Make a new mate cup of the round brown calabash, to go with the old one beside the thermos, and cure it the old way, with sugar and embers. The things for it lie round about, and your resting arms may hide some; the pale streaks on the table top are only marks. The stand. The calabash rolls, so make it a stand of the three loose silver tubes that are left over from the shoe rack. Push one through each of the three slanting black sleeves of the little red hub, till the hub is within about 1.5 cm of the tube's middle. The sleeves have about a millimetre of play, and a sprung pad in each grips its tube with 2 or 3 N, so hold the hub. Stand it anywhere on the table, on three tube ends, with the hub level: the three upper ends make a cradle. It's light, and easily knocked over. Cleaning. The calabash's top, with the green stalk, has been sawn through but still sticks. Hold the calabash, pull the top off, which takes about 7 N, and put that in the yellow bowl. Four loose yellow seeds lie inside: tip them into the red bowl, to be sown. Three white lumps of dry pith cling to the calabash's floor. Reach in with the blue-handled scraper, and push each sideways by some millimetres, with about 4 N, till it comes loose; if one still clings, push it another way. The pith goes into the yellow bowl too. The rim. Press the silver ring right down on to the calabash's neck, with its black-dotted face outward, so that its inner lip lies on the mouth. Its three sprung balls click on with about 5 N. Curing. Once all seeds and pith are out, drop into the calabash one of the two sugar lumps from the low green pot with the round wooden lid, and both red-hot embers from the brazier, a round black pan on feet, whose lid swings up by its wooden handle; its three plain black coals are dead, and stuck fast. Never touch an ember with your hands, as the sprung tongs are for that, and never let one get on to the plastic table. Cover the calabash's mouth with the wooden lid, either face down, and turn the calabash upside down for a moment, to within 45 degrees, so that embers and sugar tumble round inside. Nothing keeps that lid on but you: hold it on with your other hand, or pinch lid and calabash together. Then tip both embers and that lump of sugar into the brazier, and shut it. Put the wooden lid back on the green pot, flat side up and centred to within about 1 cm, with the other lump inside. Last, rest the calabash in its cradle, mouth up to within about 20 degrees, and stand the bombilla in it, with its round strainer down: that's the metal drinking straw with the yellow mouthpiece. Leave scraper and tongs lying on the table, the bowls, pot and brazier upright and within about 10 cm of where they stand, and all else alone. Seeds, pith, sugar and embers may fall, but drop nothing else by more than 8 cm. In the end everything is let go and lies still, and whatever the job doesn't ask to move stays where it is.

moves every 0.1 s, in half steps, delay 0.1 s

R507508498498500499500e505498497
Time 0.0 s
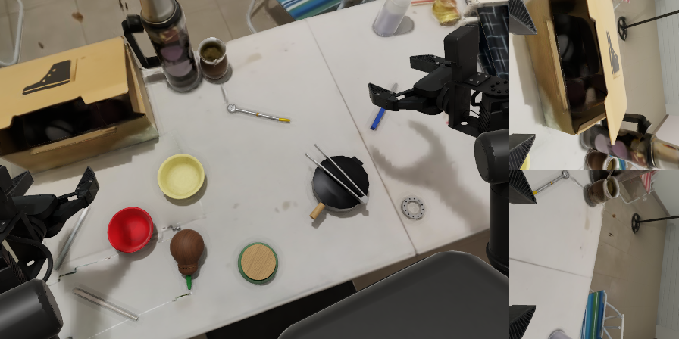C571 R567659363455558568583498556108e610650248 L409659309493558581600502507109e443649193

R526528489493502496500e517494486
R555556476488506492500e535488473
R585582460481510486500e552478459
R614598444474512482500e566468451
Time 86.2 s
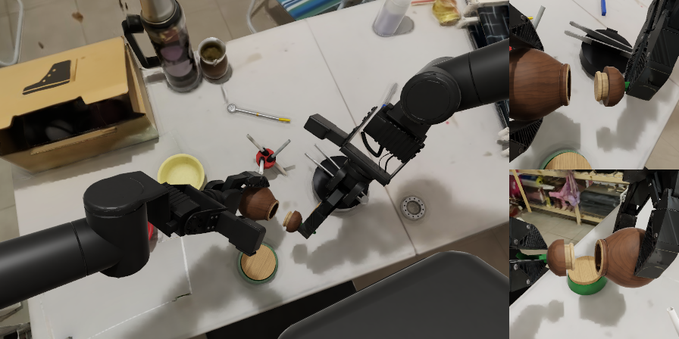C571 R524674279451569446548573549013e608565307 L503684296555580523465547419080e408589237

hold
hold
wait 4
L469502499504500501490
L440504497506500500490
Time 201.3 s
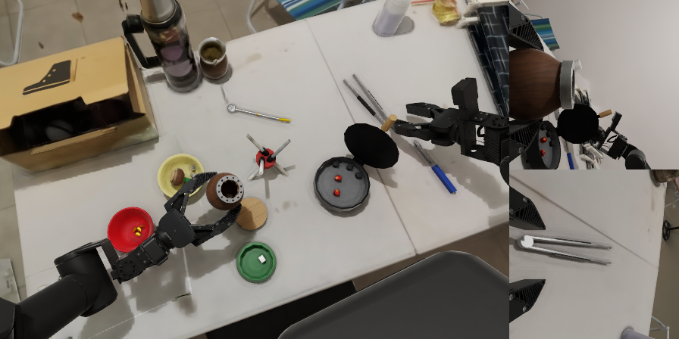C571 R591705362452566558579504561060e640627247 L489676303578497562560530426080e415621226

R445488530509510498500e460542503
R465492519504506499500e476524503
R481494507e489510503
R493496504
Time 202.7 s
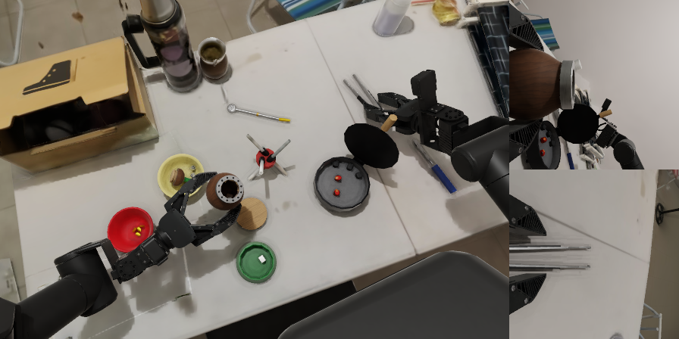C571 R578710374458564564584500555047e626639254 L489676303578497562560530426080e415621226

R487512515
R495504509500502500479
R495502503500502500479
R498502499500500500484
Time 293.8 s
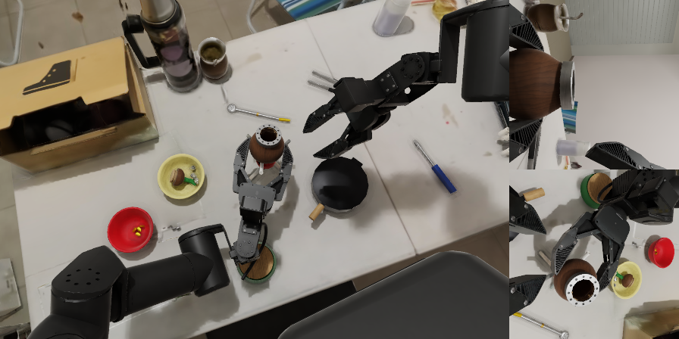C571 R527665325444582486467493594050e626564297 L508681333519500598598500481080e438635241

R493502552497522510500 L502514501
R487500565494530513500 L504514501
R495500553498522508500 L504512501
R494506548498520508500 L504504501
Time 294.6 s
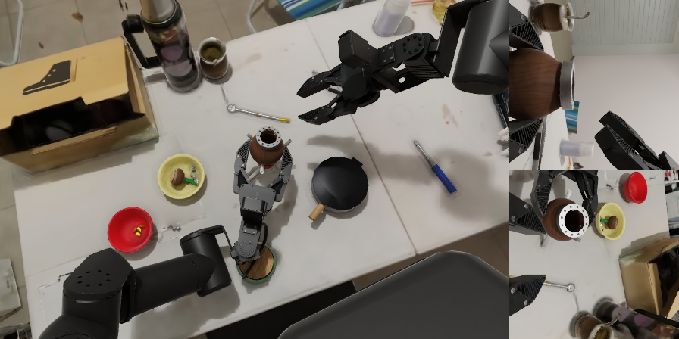C571 R522666347429571504500495600050e623571300 L508685333519500598598500481080e440637240

R499542533496516505500
R501552519498510501500
R496560522499508504500
R502576521497510503500
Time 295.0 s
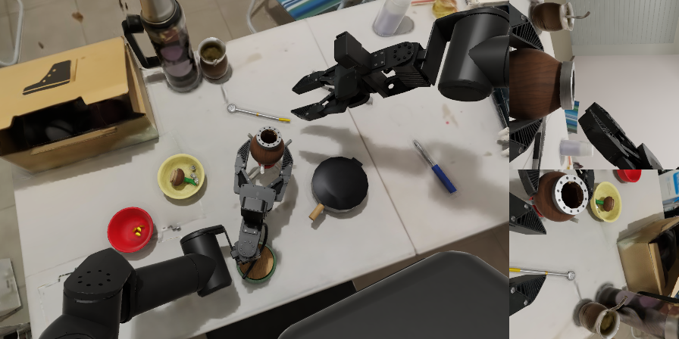C571 R520676352427568509509497600050e619577304 L508685333519500598598500481080e441637240

R503580520498510501500 Le494500492
R501578519498510501500 Le494500492
R499572516497510503500
R503552511498506501500
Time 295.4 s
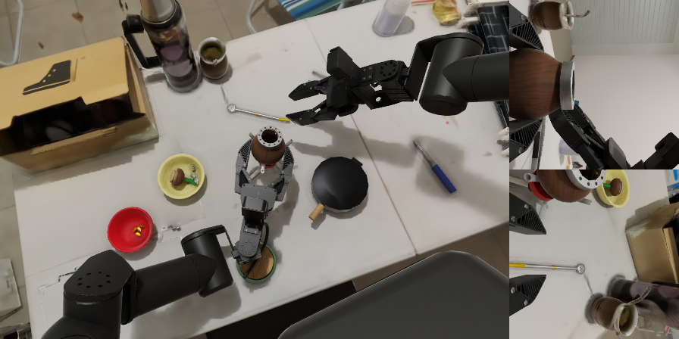C571 R519690357426565513516499599050e613586307 L509685333519500598598500481080e441637239

R504544509498504499500
R500538515499504502500
R501538511499504502500
R504532507
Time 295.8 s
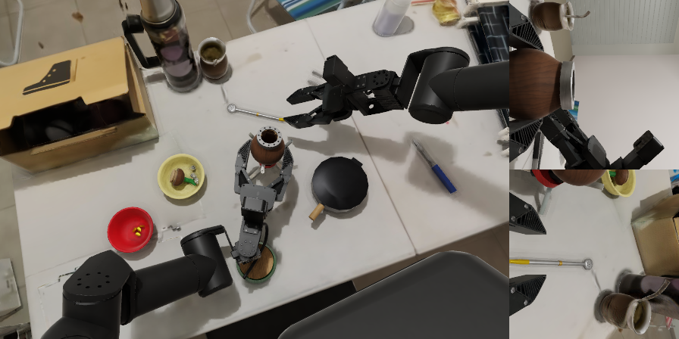C571 R519698358425565515519500598050e609593308 L508685333519500598598500481080e440637239

R502524507500504500500
R502518507
R502518507
R502516509500502500500
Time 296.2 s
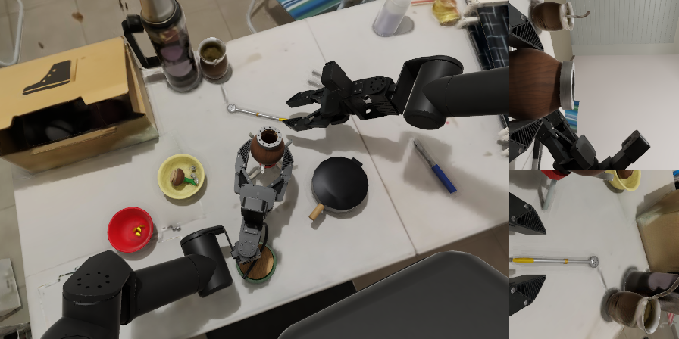C571 R519702359425564516521500598050e607596308 L508685333519500598598500481080e440637239

R502516507
R503516505500502500500
R503510505
R503504503
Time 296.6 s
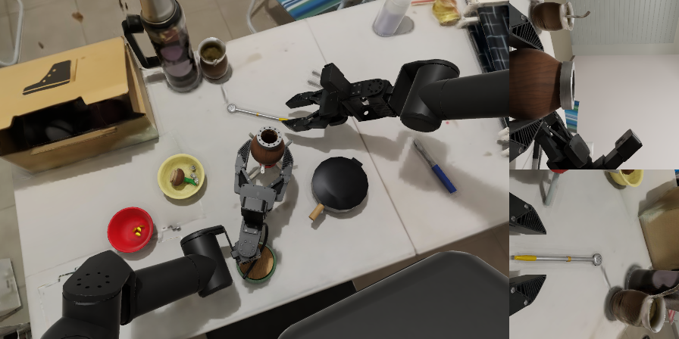C571 R519704360425564516522500598050e606599308 L508685333519500598598500481080e440637239

R503500505
R503500505
R503500505
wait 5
R480520505500504500480 L500500500498500499521
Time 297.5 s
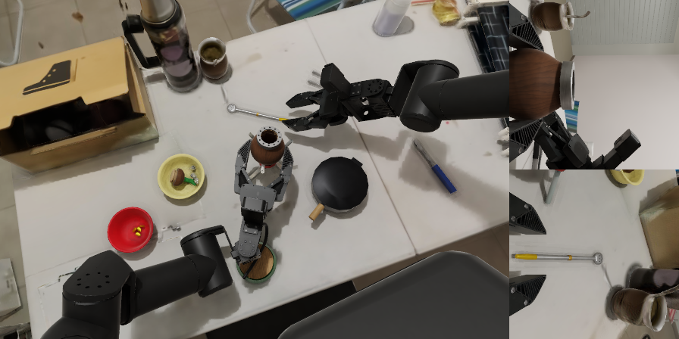C571 R519704360425564517522500598050e605600308 L508685333519500598598500481080e440637239

R457540511500508500480 L500500500498500499521
R465534500498504499485 L500498500500500500519
R476526497498500499495 L498500499499500502509
R481524507
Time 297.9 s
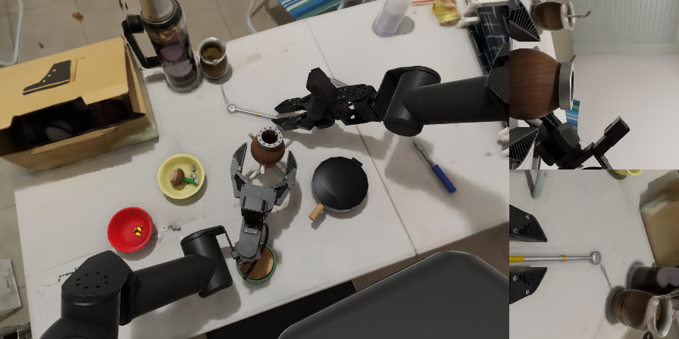C571 R513710362426564519525500597031e599604308 L508685333519501598598500481100e440637239

R479520502
R484514499
R493508502500502500470 L496480484
R498502499500502500470 L494460469
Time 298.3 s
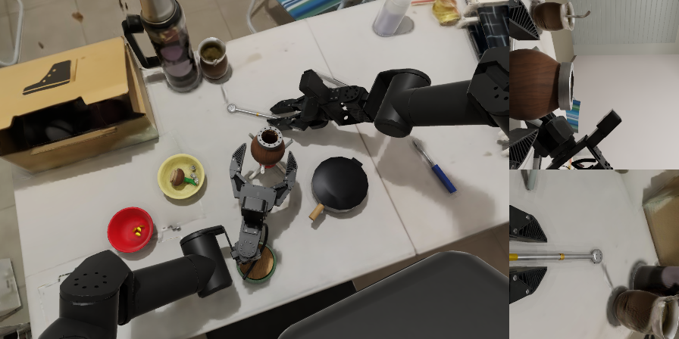C571 R510713363426564519525501597022e595607308 L508683331519501598598500481100e438636239

R500500500500500500479 L491456452
R501500498500500500494 L490464441
R502502501501500498494 L492476450
R501500498501500498494 L488480449
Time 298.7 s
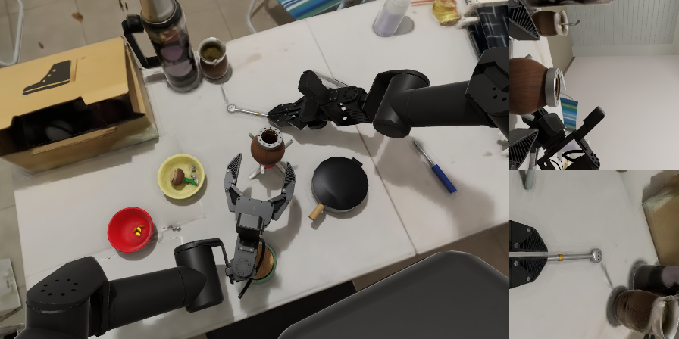C571 R509713363426564519526500597008e595607308 L506676322519501598598500481100e430632236

L480482440
L476486433
L485490458
L481492459
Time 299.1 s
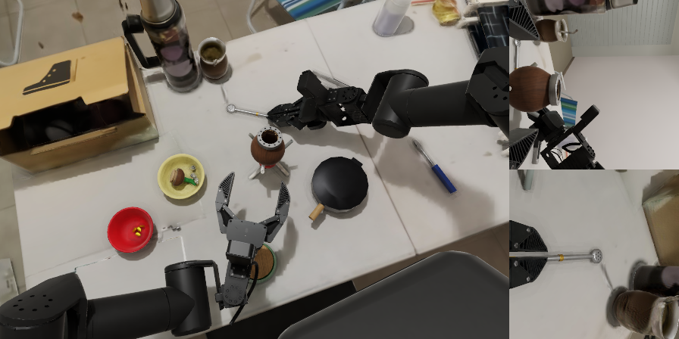C571 R509713363426565520526500597008e595607308 L502673311519501598598500481100e424629231

L471486448
L464490437
L478494460
R518476497 L492500485e492500477
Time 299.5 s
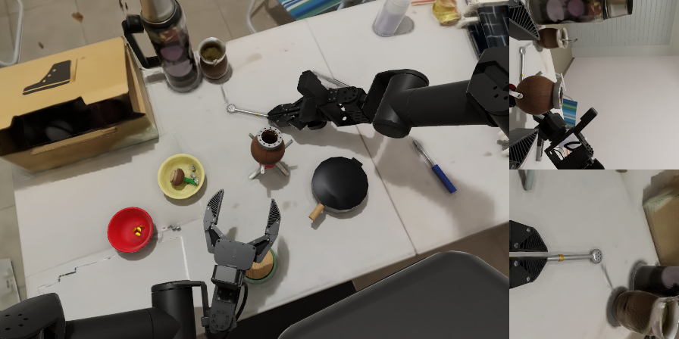C571 R509713362426565520526500597008e596606308 L497670301519501598598501481100e419626225

R533452493 Le498504485
R534444497
R530442496
R533438493
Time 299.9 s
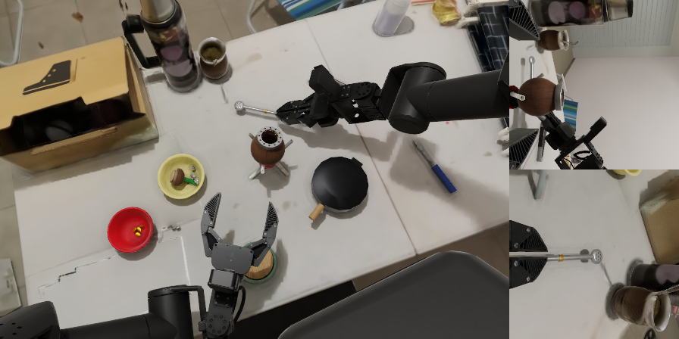C571 R516704360427565519525500597008e604598308 L496670300519501598598500481100e418626222

R532444497
R530442496
R534438491
R532442497
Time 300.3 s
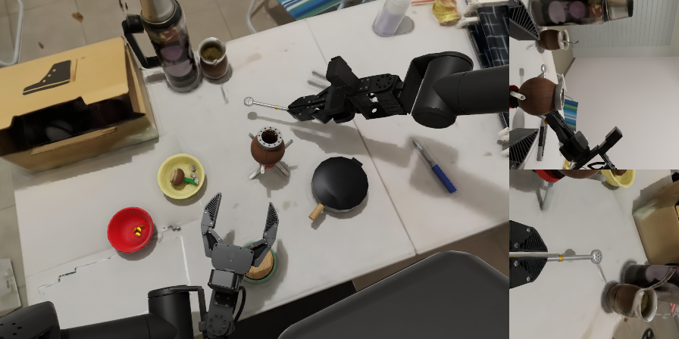C571 R523695359427565519526500597007e613590306 L496670300519501598598500481100e418626222

R530442496
R531442492
R528444496
R515464500
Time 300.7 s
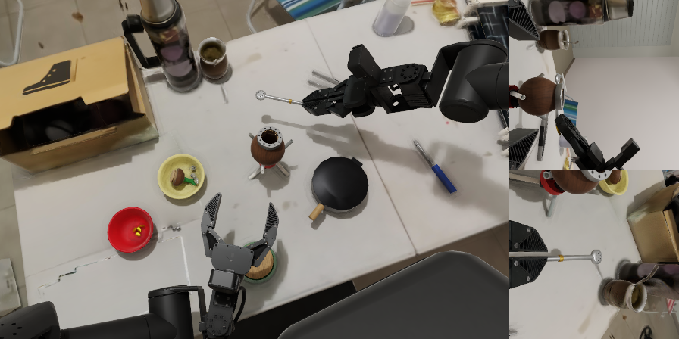C571 R530684357427565519526500597007e622583302 L496670300519501598598500481100e418626222

R511472499
R514474496
R515472498 Le499504489
R511474499 Le499504489
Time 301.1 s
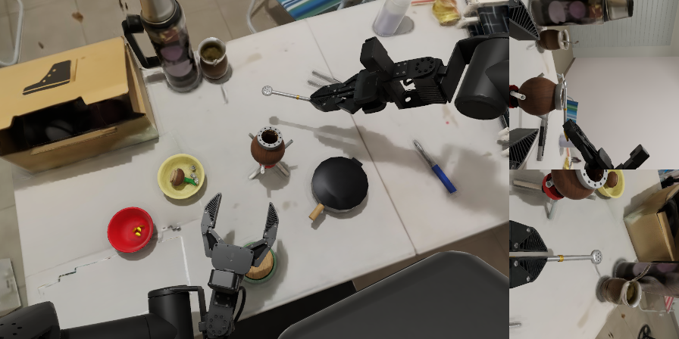C571 R534678356427565520526500597007e627580298 L497670300520501598598500480100e418627222

R507478498
R504482499
R504484499
R506486500
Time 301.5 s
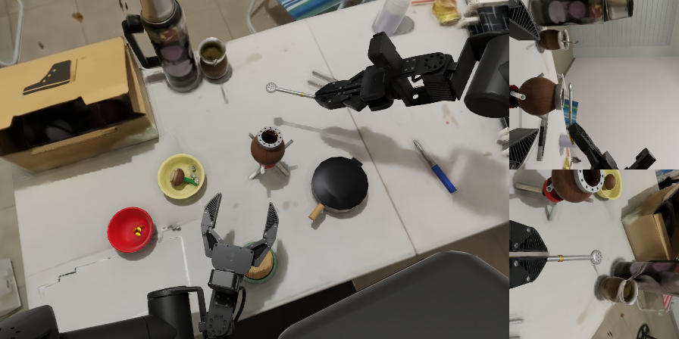C571 R535675356427565520526500597007e630578296 L496670300519501598598500481100e418627221

R507484498
R504488499
R500492500
hold
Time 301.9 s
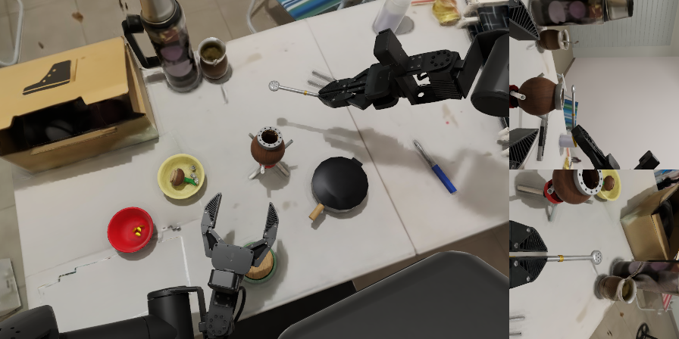C571 R536673356427565520526500597007e632578294 L496670300519501598598500481100e418627221

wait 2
R491482495507486496494
R482464491515474490494
R476452495520470487494
R474450495522468488494
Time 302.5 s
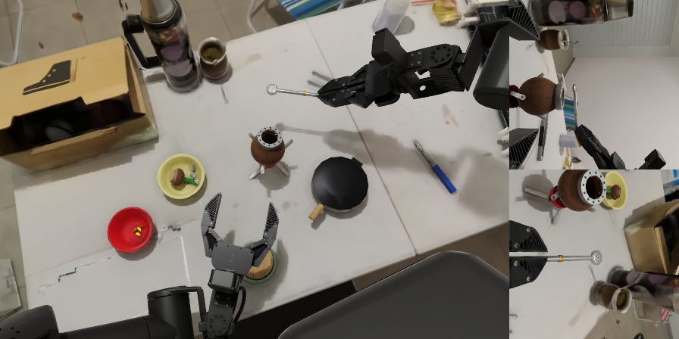C571 R535670354428568515514492599007e631575294 L496670300519501598598500481100e418627221

R477452493520470487494
R478454491520470487494
R475454493520468487494
R478460491520470487494
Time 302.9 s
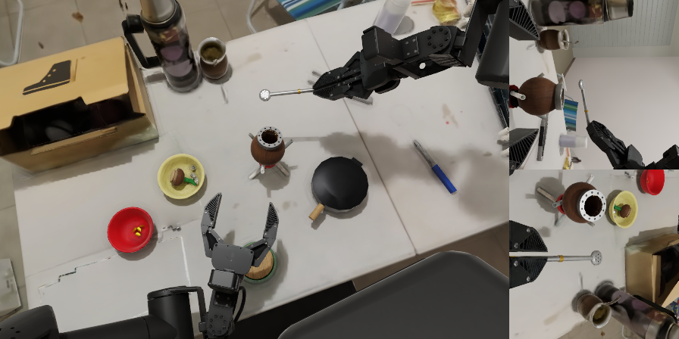C571 R530660352433573509487476596007e629569295 L496670300519501598598500481100e418627221

R478466491520470487494
R478472489518470487494
R478474491518468487494
R478476491520468487494
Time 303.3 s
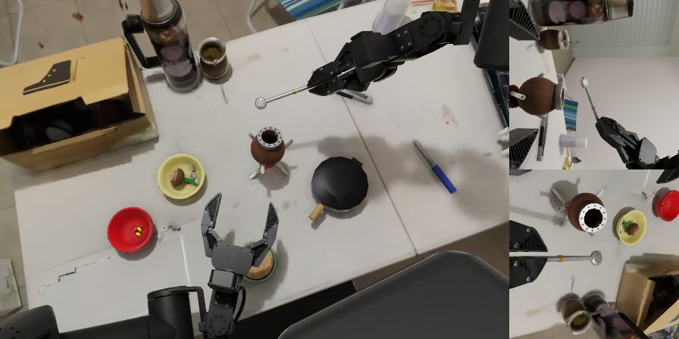C571 R527655350438578506466467588007e626564297 L496670300519501598598500481100e418627221

R478476496520470487494
R477476493518470487494
R477474493520470487494
R477472493520470487494
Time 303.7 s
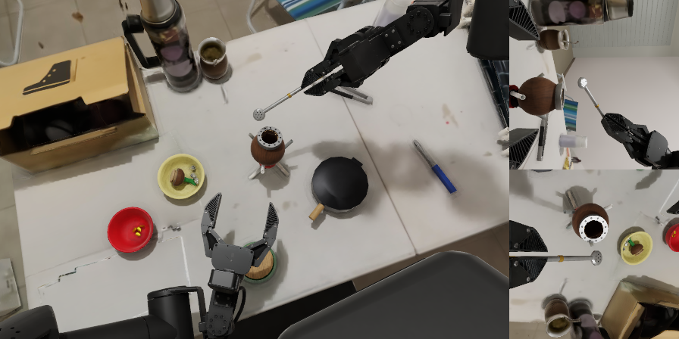C571 R524651348445584504444460573007e621559299 L496670300519501598598500481100e418627221

R476474491520468487494
R473474492520468487494
R477474493520470489494
R477474493520470487494
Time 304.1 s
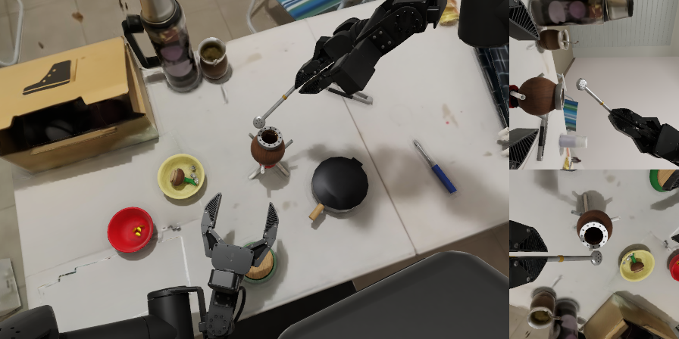C571 R520647346453588504426458552007e616554300 L496670300519501598598500481100e418627221

R477476493520470487494
R474474495520468487494
R477476493518468487494
R477476493520468487494
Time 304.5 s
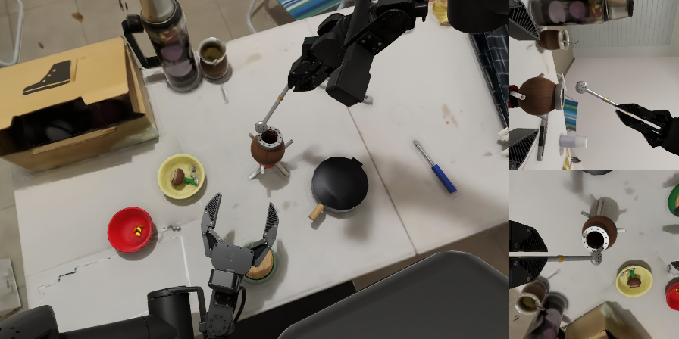C571 R515643344461592507411461525007e609548301 L496670300519501598598500481100e418627221

R477478493520470487494
R475478493520470487494
R475480493520468487494
R475480493520468487494
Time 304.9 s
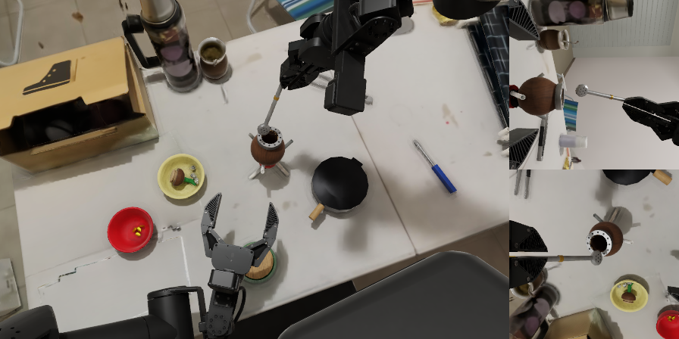C571 R512640342468594513405468499007e602543301 L496670300519501598598500481100e418627221

R477482493520470487494
R475482493520470487494
R476484491518470487494
R476484491518468487494
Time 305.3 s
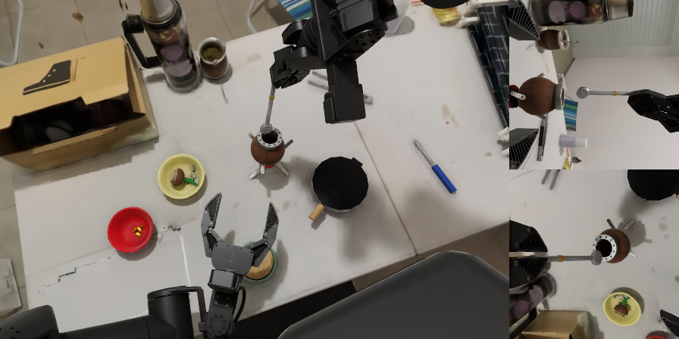C571 R508637341473594519405478477007e596540300 L496670300519501598598500481100e418627221

R475490493520470487494
R477494493518472489494
R484498491510480493494
R488502492508486494494
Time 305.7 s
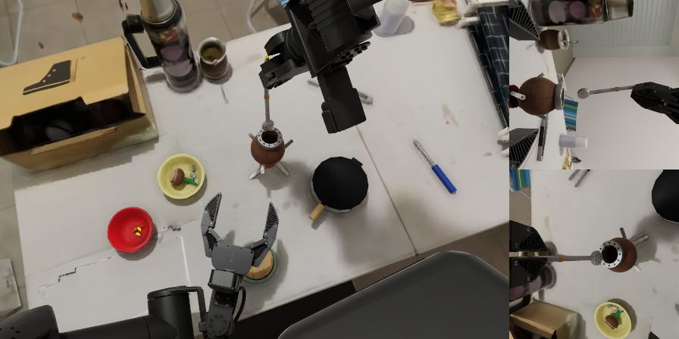C571 R505636339477594526410491456007e590537299 L496670300519501598598500481100e418627221

R487504496510486495494
R484508491510484495494
R486508492508484494494
R490506493506490495494
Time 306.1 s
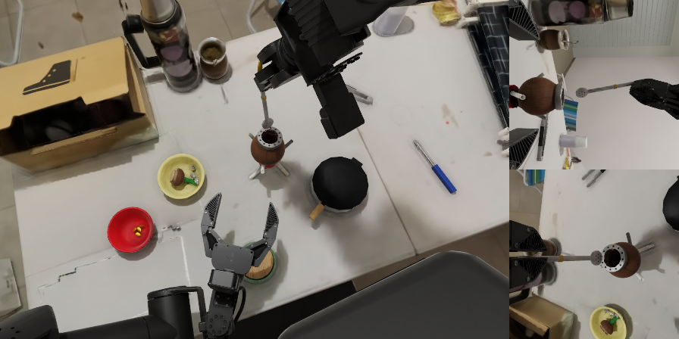C571 R503637339479593530415498447007e587536299 L496670300519501598598500481100e418627221

R493504494
R497502497
hold
hold
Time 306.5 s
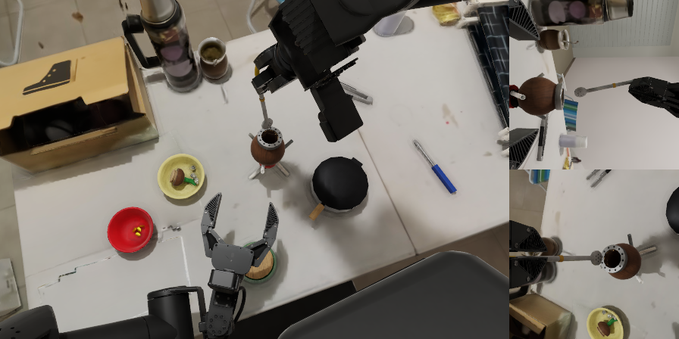C571 R502638338479593531417500445007e585535299 L496670300519501598598500481100e418627221

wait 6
R502514492
R504526487
R509534484
R510532488498500499494
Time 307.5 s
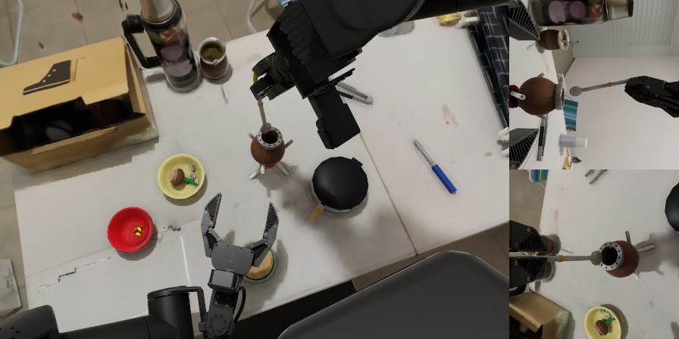C571 R502640337478592532417500444007e585536300 L496670300519501598598500481100e418627221

R509530490
R509528492
R509528492
R509528492
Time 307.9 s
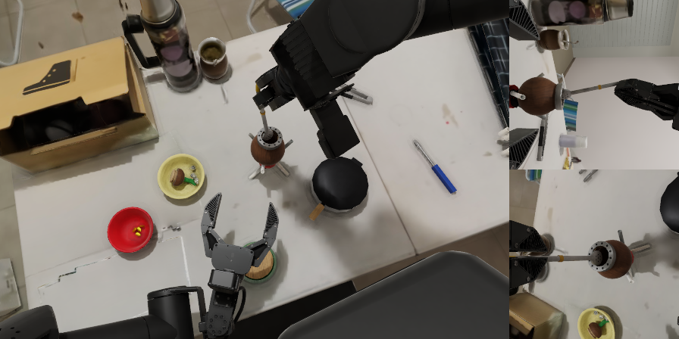C571 R503646335479592531417500444007e585538301 L496670300519501598598500481100e418627221

R509526492
R507526492
R506524493
R506524493
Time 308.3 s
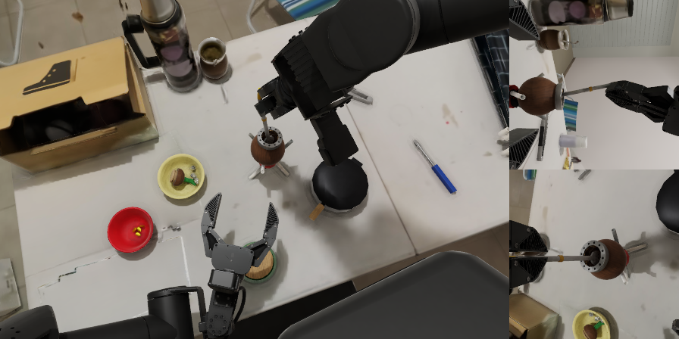C571 R503650334479592531417500444007e585540302 L496670300519501598598500481100e418627221

R506524495
R506524495
R504524495
R504524495
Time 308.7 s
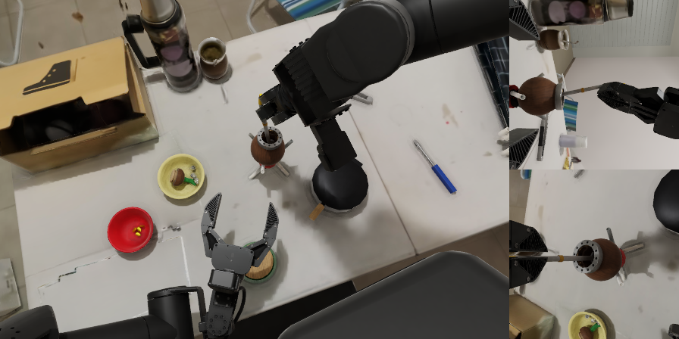C571 R504654334478592531417499444007e585542303 L496670300519501598598500481100e418627221

R504522495
R506520495
R503516497
R503516497
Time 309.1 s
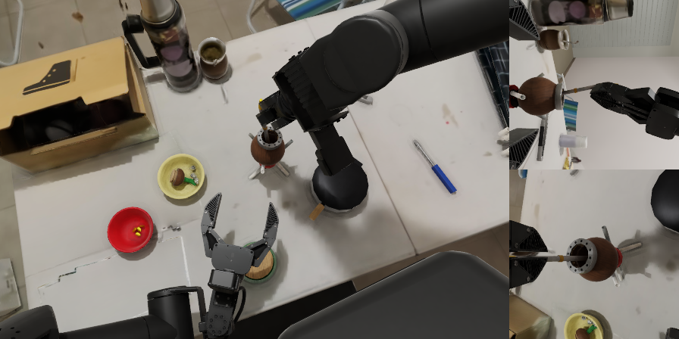C571 R504658333479593531417499444007e584544305 L496670300519501598598500481100e418627221

R503518497
R505518497
R503510497
R503504497
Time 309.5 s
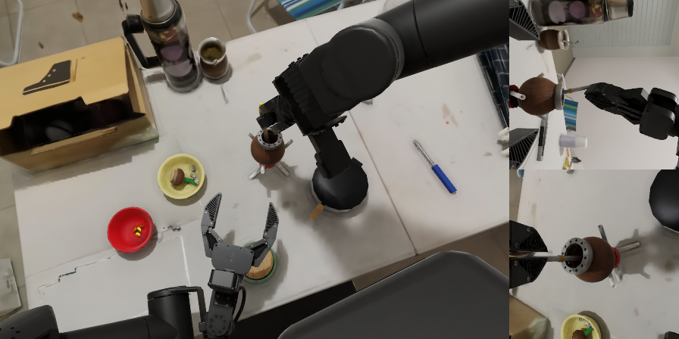C571 R504661333479593531417500444007e583545305 L496670300519501598598500481100e418627221

hold
hold
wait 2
R504508501
R504512499
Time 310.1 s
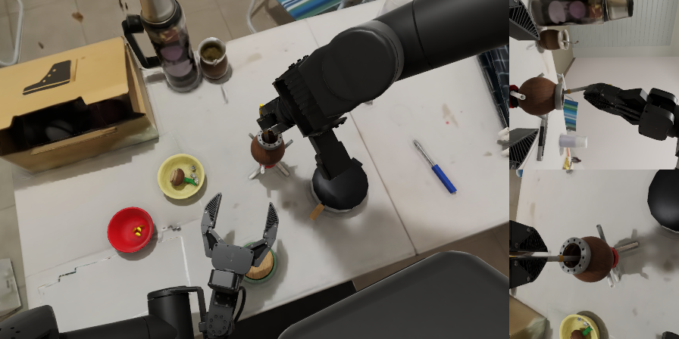C571 R504661332479593531417500444007e583545305 L496670300519501598598500481100e418627221

R503510497498500499530
R501506498498498499530
R500502500500500500524
R501502502500500500509
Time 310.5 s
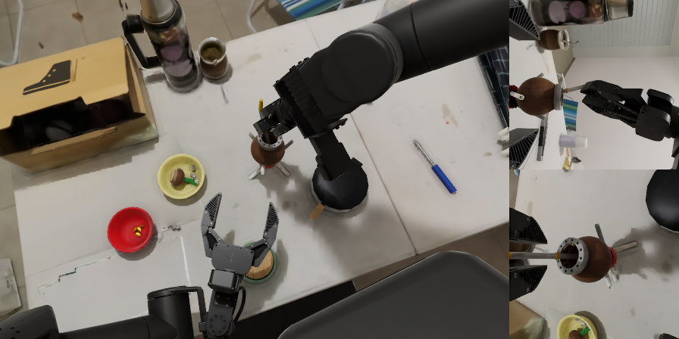C571 R505662332478593531417499444034e583546306 L496670300519501598598500481100e418627221

hold
hold
hold
hold
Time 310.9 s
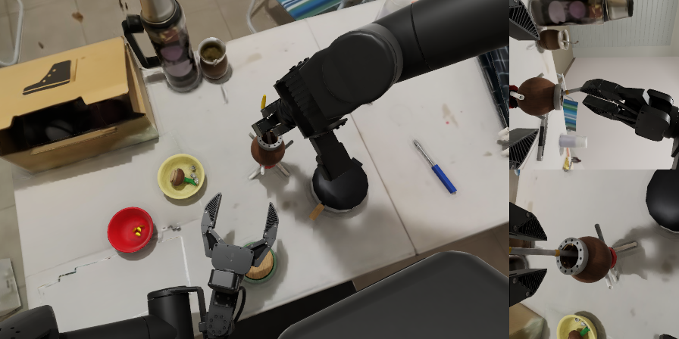C571 R505662332478593530417499444035e584545305 L496670300519501598598500481100e418627221

R510462488
R519424476
R528406481
R538410490
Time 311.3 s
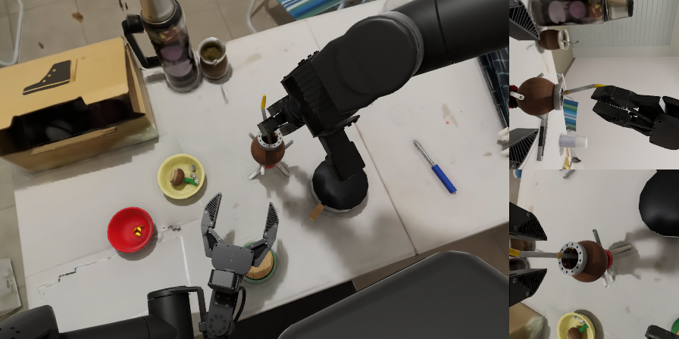C571 R508654329479593529417499444035e589541302 L496670300519501598598500481100e418627221

R556424500
R570432510
R559452513
R538468511
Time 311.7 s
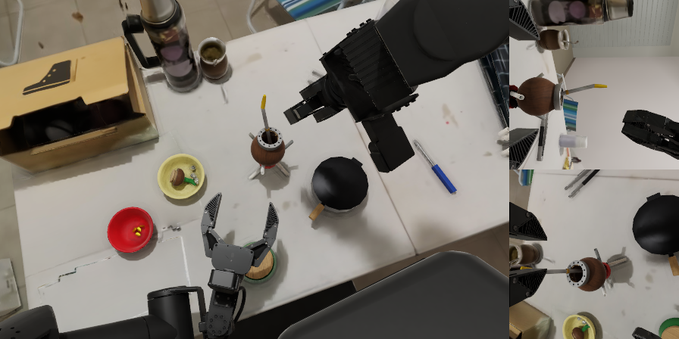C571 R520641329479593530417499444035e602535295 L496670300519501598598500481100e418627221

R526482505
R520484504
R516486503
R513488504
